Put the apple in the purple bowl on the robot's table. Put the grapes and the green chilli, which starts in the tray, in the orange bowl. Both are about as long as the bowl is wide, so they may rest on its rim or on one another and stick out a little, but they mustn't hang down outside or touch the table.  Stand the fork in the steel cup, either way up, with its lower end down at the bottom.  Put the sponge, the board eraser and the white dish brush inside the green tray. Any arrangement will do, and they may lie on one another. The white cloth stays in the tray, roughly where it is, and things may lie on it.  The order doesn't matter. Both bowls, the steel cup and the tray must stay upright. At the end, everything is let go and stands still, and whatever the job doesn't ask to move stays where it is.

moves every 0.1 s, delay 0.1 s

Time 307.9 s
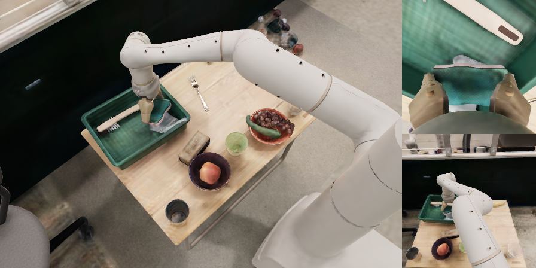C559 R453758426510598485462490408116e534662409

R497524501
R499516501
R499514501
R499510501
R499507501e494501495
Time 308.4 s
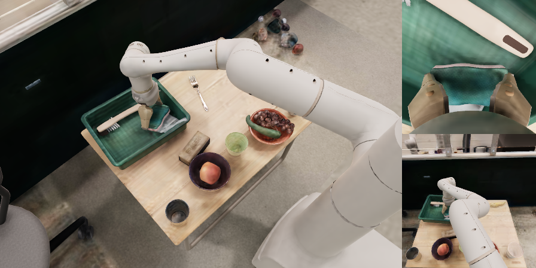C559 R453767426510598485462490408115e530668408

R499503501e494499495
R500502501
hold
hold
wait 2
R500500500499500499525
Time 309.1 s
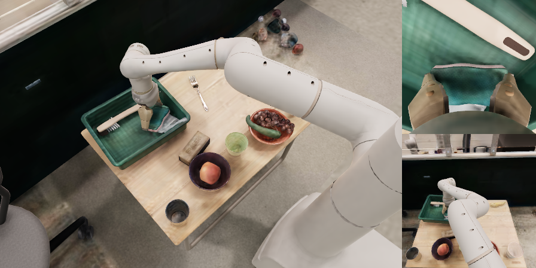C559 R453768426510598486462491408115e529668407

R500500500499500499525
R500499500500500500521
R500498500
R500490500
R501483500
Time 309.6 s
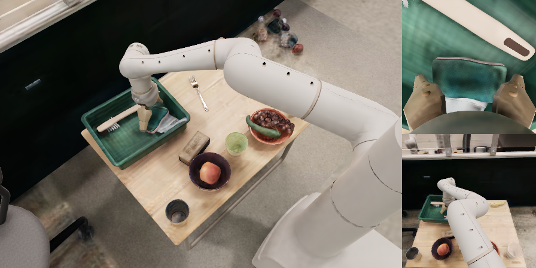C559 R452767426510598486462491408139e530665407

R505464497500497500500e507466499
R510450494500493501500e513453500
R519443490501483503500
R529447482500476503500
R538463475500469504500
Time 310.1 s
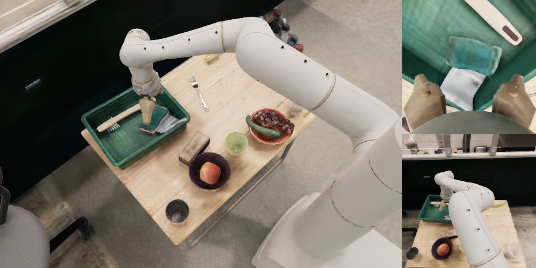C559 R460745422510599489484491402139e539646408

R542478472501465505500
R547491469501463505500
R546495469500463505500
R547498470500463505500
R546499470501463505500
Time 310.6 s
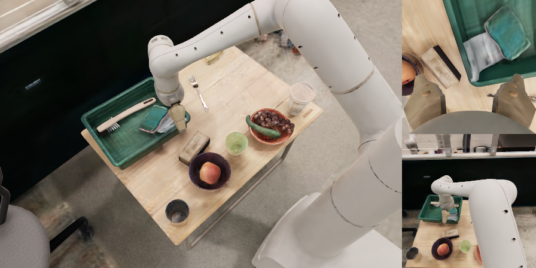C559 R481739407504600496550495414139e560626410

R541498473501468504500
R535498477501473503500
R524499485500482502500
R516499490500489501500
R507500495500495501500
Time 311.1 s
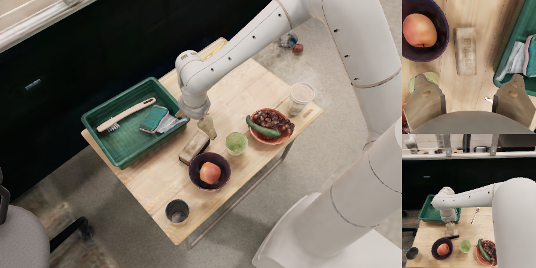C559 R496739398500600499582500442139e574618411

R502499498
hold
hold
hold
R500506500500500499460
R500513500500500499460
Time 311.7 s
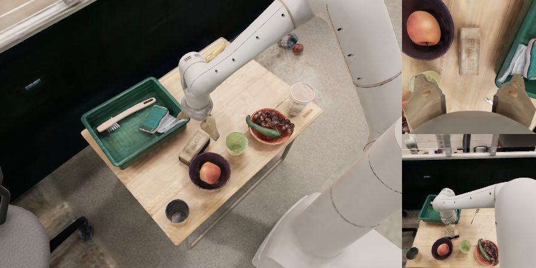C559 R497740397499600499582500443117e573619411

R500528500499500500464
R500539501499500500484
R503544501500500499494
R502543500
R502535499
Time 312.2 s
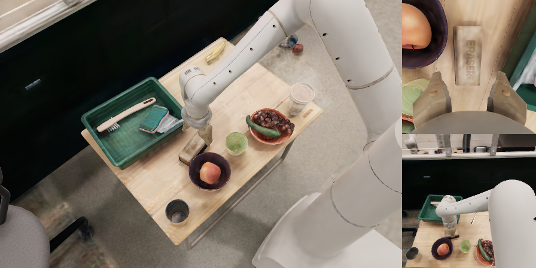C559 R496758397498600499583501444091e568626414

R502528500
R501520500
R501516500
R501511500
R501509501
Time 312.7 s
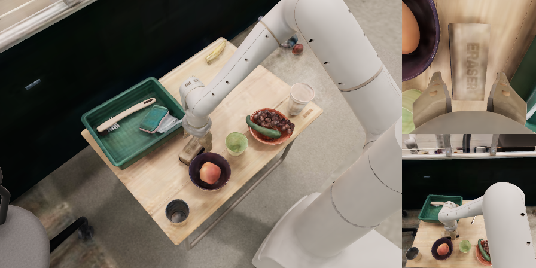C559 R496766397499600499583500444091e564631415

R501505501
R500503500
hold
hold
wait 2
R500500501500500500460
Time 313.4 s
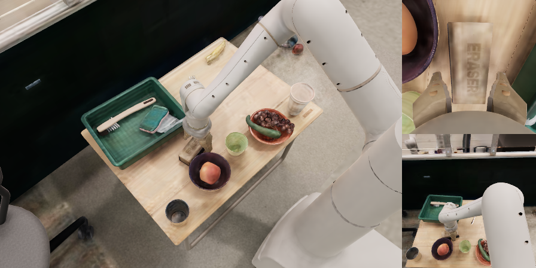C559 R497768397499600499583500444091e563632416

R500500501500500500460
R500499501500500500460
R500499500500500500460
R500499500500501500460
R500498500500501500460
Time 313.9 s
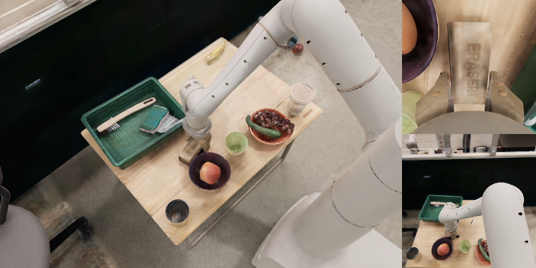C559 R497768397499600499582500443068e563632416

R499497501
R498496502
R497493503
R497491504
R497485504
